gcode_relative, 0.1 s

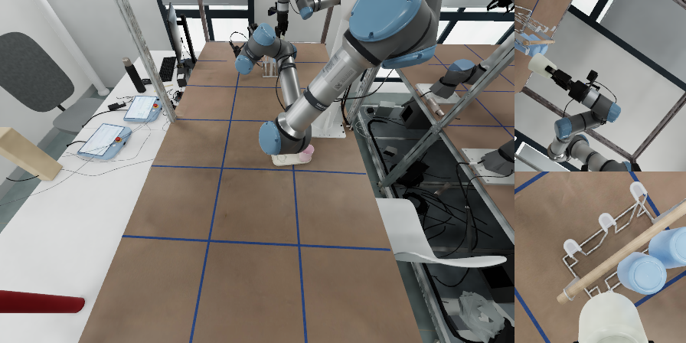R 269 -588 269, 0 0 -100, -55 -84 0, 63. L 396 -87 496, -23 -97 4, 56 -9 82, 42. Camera 377 1054 914, 3 -58 -82, -100 -4 -1

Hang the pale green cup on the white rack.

T1 G91 G1 X0.0 Y0.0 Z0.0 A0.0 B0.0 C0.0 S40.0
T2 G91 G1 X-26.8 Y6.9 Z-12.5 A1.0 B-1.2 C-5.4 S41.9
